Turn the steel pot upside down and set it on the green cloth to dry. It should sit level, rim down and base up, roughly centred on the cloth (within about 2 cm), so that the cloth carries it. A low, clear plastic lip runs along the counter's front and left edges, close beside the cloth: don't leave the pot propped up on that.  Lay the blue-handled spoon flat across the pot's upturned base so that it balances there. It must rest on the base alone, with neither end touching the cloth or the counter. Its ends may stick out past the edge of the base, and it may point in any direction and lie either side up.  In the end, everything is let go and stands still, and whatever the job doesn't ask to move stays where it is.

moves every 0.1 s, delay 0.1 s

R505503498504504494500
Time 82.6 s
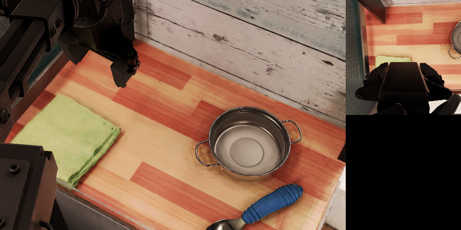C557 R480618344504598518415494552050

R509500498511509490500
R510503494512511488500
R508501493512510487500
R508502493512509488500
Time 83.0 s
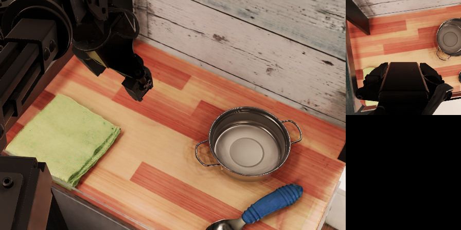C557 R486622342523594524423503563050

R510504492512508488500
R511505491512508488500
R511505492512509488500
R511506493512509488500
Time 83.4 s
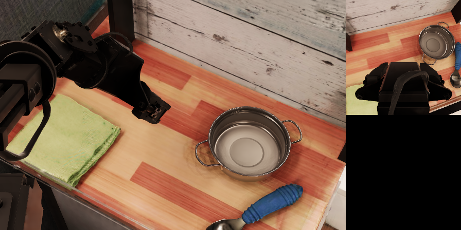C557 R492626338546583532434509574050

R511508493511508488500
R511510491510509488500
R512511491509510488500
R511512492509509487500
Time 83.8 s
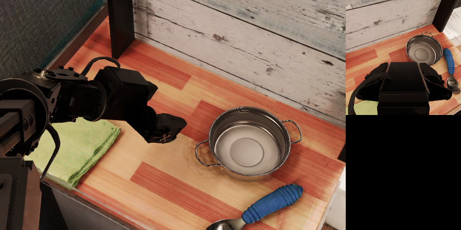C557 R497628336565566537446506584050

R511512493509509488500
R505508496505505493500
R504506497504505494500
R505505498507506493500
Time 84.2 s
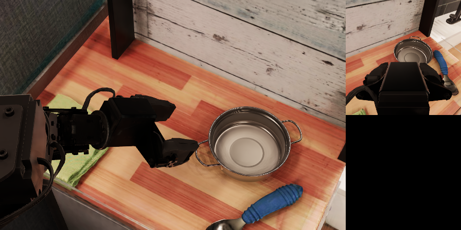C557 R501632333578552535456505590050

R505506498505506493500
R503505499503504495500
R502504500505504495500
R502503501506505494500
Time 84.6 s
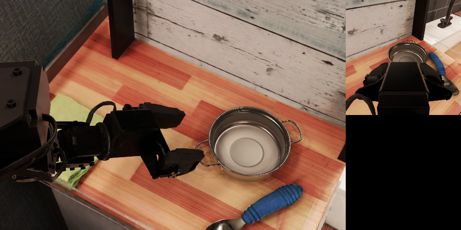C557 R504635331585542532464504593050

R502505501506506494500
R502504502506505494500
R500502502504503496500
R499499504
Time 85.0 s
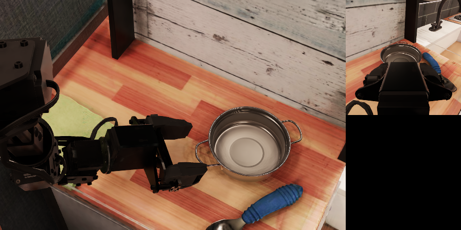C557 R505638329591533527470504595050

R498497505503500501500
R498496505503500501500
R498497505503500501500
R498497505503500501500
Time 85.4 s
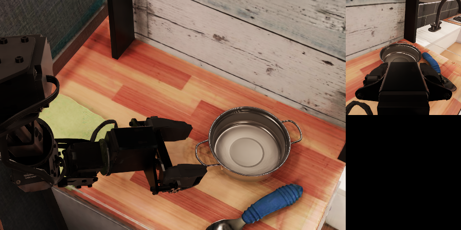C557 R505638329591532527471504595050

R499497503
R500498502
hold
hold
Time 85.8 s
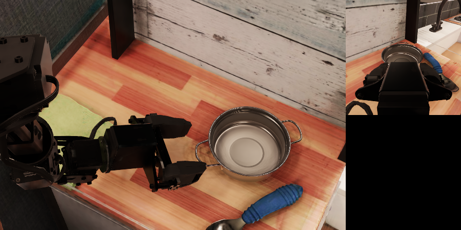C557 R505638330591532527470503595050

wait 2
R504509501
R508519502
R511518501
R512514500
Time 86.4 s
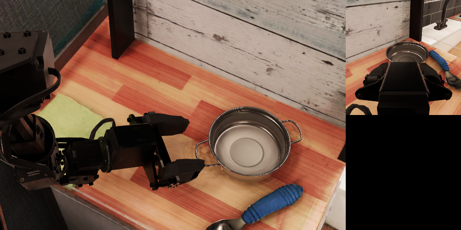C557 R505641332590531531468500595050

R513508499
R512506499
R510504499
R508503498
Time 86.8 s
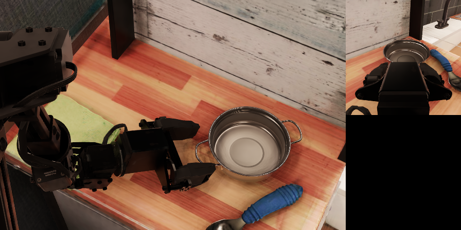C557 R508643333590531530468501595050

R506503498499501500460
R504503498499501500460
R503502498499501500463
R503502498499501500466
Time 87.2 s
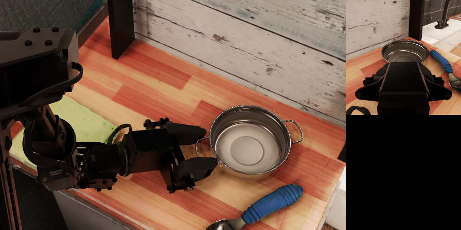C557 R509643333590531530468501595035

R503502498499501500466
R503502498499501500466
R502495497
R502488496
R502477496
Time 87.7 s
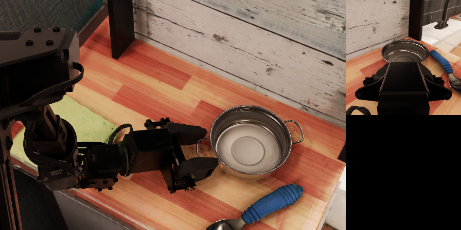C557 R509643333590531530468502595035

R502468496
R501476496
R500490497
R500497497
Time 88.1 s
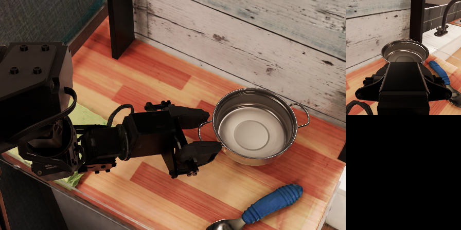C557 R510635333590531531468500595035

R500498497
R500499497
R500499497
R500498498
hold
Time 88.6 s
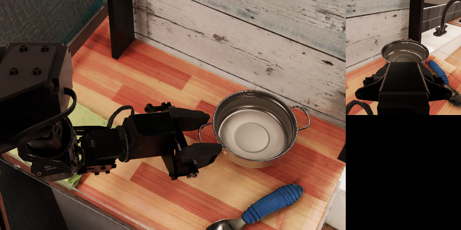C557 R510635333590531530468501595035

hold
hold
hold
R498490500500501508490
R496482500499502516490
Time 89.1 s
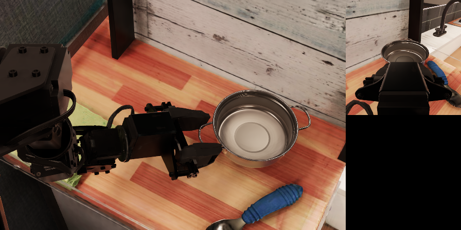C557 R510635332589534529469502595035

R495474503502502518490
R496475504502502518490
R495478505502502519490
R494479507503502518490
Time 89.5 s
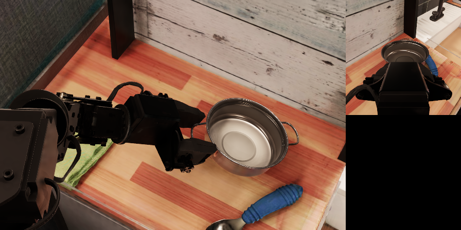C557 R507630330578558523472500596035

R493480507503503518490
R494481506503503518490
R493482506502502519490
R493482507502502518490
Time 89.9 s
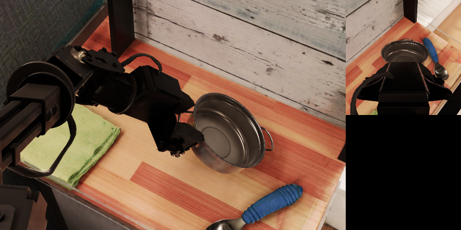C557 R503625330560578519477495597035

R493482507502503518490
R492482506501503518490
R493483505500503518490
R493483505500503518490
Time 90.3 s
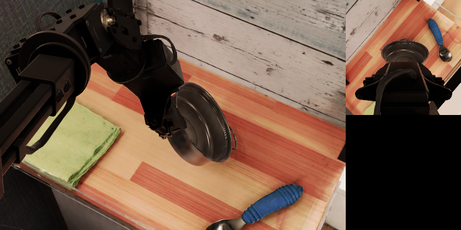C557 R498620332536592517482489598035

R492485505500503517490
R492486505500503518490
R491488505500503518490
R492490505499503518490
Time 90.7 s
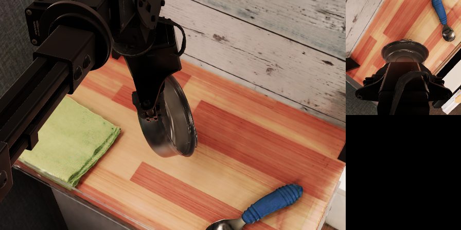C557 R493614333510598515489486598035

R492493505498502518490
R491495505498503519490
R492498505498503519490
R492499505498502518490
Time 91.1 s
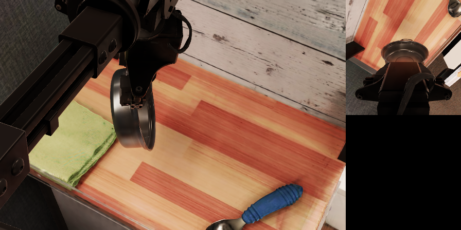C557 R488611334484598514496485599035

R492501505498502518490
R491502505498502519490
R492503504498502519490
R493505504497503519490
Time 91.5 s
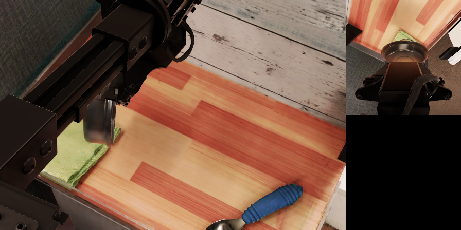C557 R483611335458590513502487599035

R492507504497502519490
R492509504497502520490
R492511503497502520490
R493512502496502520490
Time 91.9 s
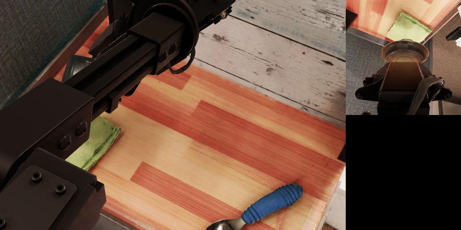C557 R480612338436576514508488599035

R493515501496502520490
R493517501496501520490
R494521500495501520490
R494524500495502521490
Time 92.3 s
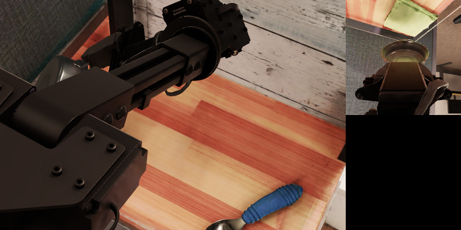C557 R476617339419557514512492599035

R495527500495502521490
R495528500495502521490
R498524501496501513490
R501521501497500506490
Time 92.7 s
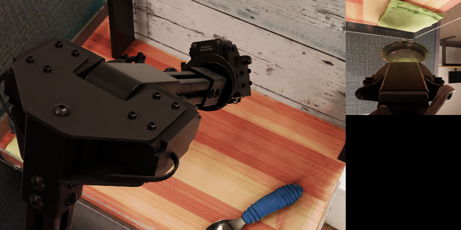C557 R474626339407534514515499599035

R502517502
R503517503
R506517502
R510517500
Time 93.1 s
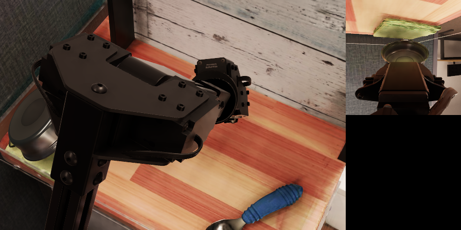C557 R474632338405530513514502599035

R512518499
R512519499
R511519499
R509518499
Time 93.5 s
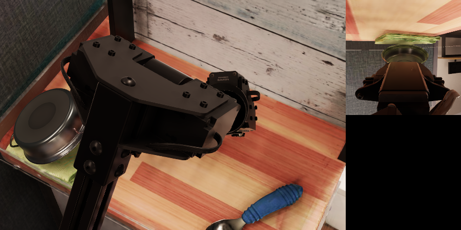C557 R477636338405527514515502599035

R507516500
R505512500
R504511500
R504512500
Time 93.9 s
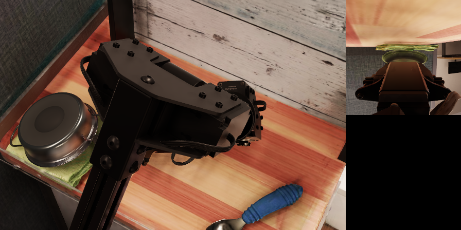C557 R478640338405526514515502599035

R505513500
R505514500
R504513500
R503510500
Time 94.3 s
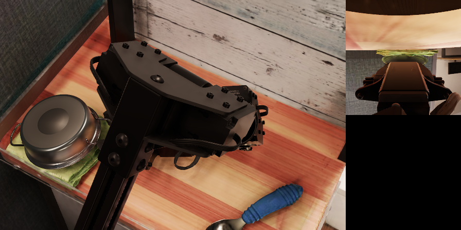C557 R479642338405527514515501599035

R502507500
R502506500
R502506500
R502506500
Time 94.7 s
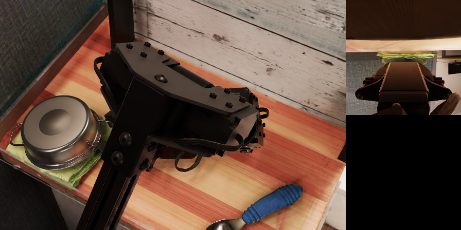C557 R479643337405527514515502599035

R502504500
R501502500
hold
hold
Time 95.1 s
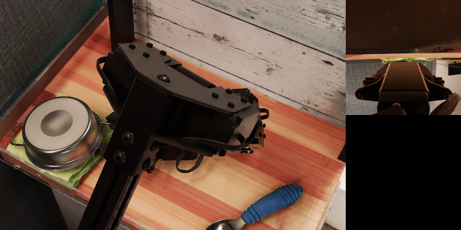C557 R479644337405528514515502599035

hold
R500500500500500499516
R500500500500500499516
R500500501500500500514
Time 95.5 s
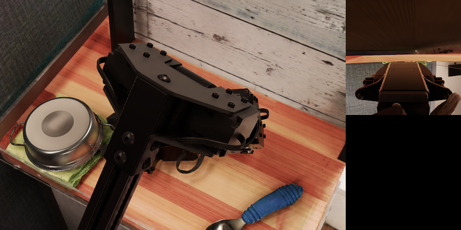C557 R480645337405529514515502599041

hold
hold
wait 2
R505493498501497493500
R509487497503493486500
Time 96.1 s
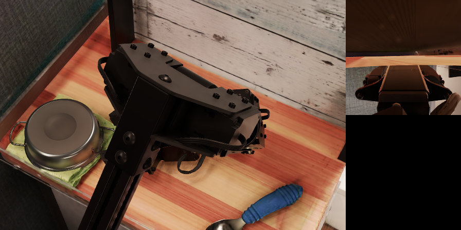C557 R480645337406530513514502599049

R514484495504492482500
R519482496506492481500
R522483494506492481500
R525485493506493481500
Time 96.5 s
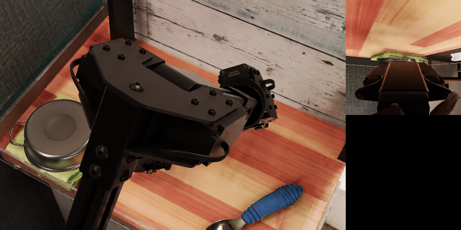C557 R485641334413550502500497600049

R527486491505493482500
R528488490505493482500
R529490489505493482500
R530490489506493481500
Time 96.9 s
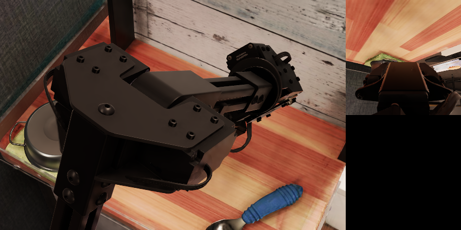C557 R495638329428569495488494599049

R531491489506492481500
R530491489506492482500
R529493488506492482500
R530494487505493481500
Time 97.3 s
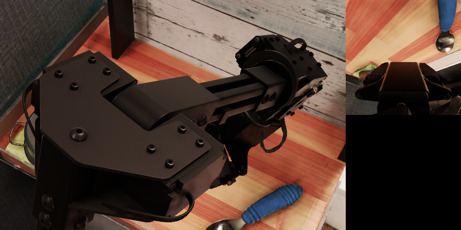C557 R507636325448585492474492596049

R527496487505493482500
R524497488504493484500
R515497492503496490500
R510499492502496491500
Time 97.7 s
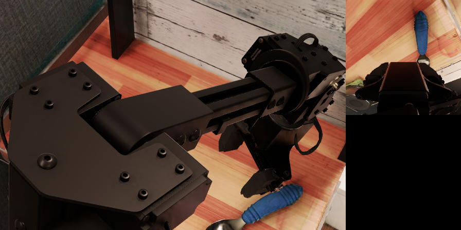C557 R518634321471595495462493592049

R511501492502495490500
R510500492502495491500
R508500492501497493500
R506501494501497493500
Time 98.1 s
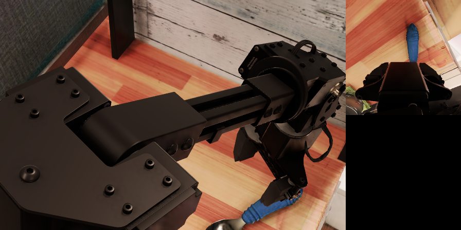C557 R523635319483598496456496590049

R505502495502497493500
R504502495502496493500
R504502494501496493500
R504502494501497493500
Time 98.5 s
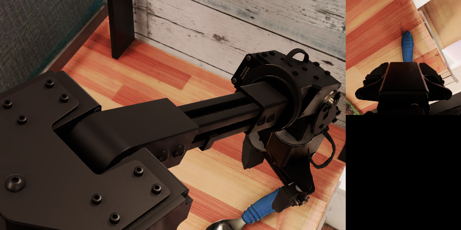C557 R525636318493600497452499587049

R502501496501498496500
R500500497
R499500497
R499499498
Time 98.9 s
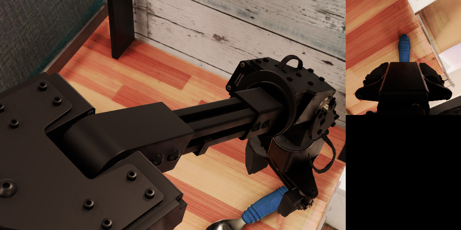C557 R526637317498600498450500586049

R499499498
R499499498
R499500498
R500500499
hold
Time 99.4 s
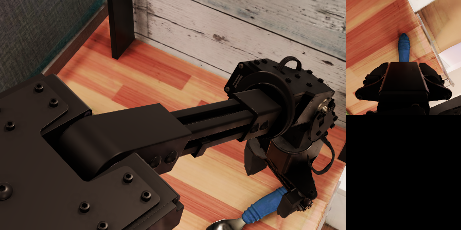C557 R526637317498600498450500586049

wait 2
R500513500
R500527501
R499529499
R497527497498500503500
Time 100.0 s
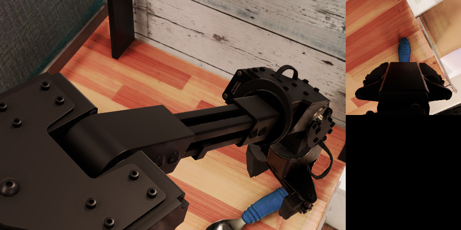C557 R527641317501600501449500586049

R497520498
R498515499
R498513499
R498510499
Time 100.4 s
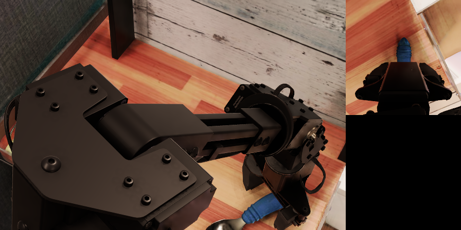C557 R527647317500600500449500586049

R498507499499500501460
R498505499499500501460
R499504499499501501464
R498504499499501501480
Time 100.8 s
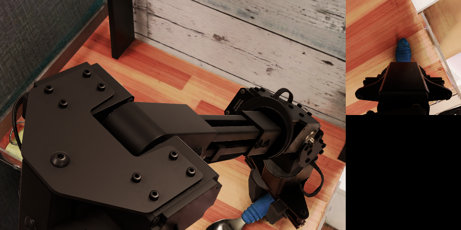C557 R527648317500600500449500586022

R498504500499500501480
R498504499499500502480
R499493500
R500483501
R502466502
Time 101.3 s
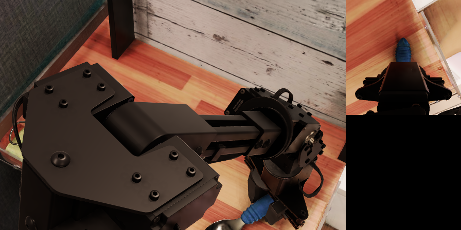C557 R526648316499600499449500586022

R503453502
R507462506503501496490
R505481506503500496490
R502494502
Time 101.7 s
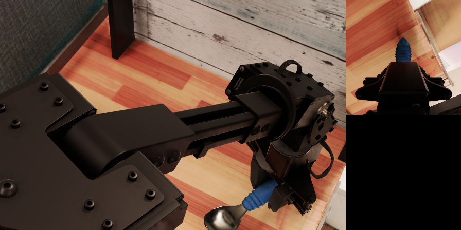C557 R526638316497600497449501586022

R502495502
R501495502
R501495502
R502496502
R501497502
R501498501
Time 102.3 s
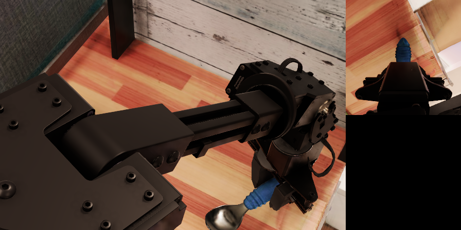C557 R526637316497600497449501586022

hold
hold
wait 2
R487496505
R473492510
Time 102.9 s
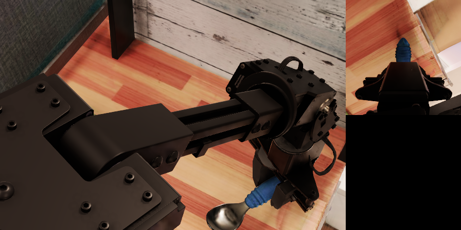C557 R526636316498600498450501586022

R465493512
R460496515
R466499510
R466499510
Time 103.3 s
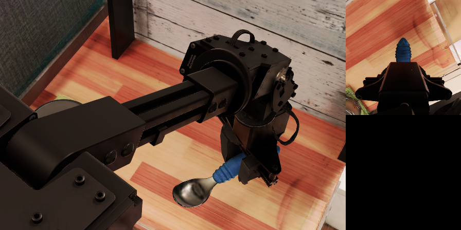C557 R516632322500600500451500587022

R463500511
R461500512
R461501512
R460502511
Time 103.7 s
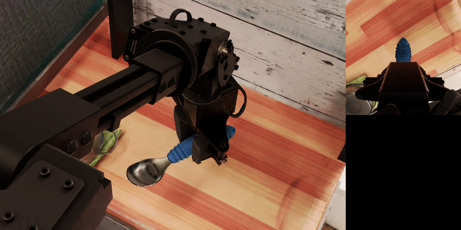C557 R504631328500600500452500587022

R460502511
R473503505
R474503505
R469502508
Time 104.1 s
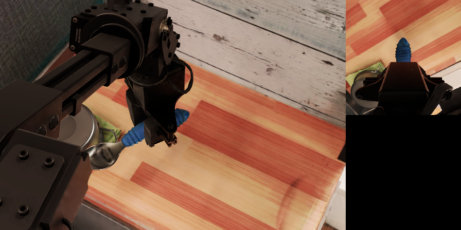C557 R492631332500600500451500587022

R463503511
R461505511
R462505512
R467506511
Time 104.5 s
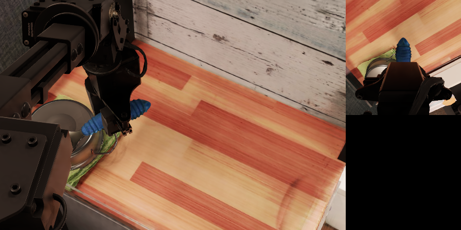C557 R480631336500600500451500587022

R472510508
R477511506
R480512505
R483510505
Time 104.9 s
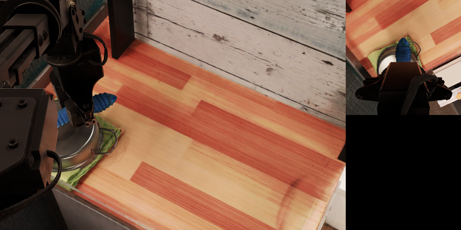C557 R470633339500600498450502587022

R489507503
R495509500
R498511499
R498512498
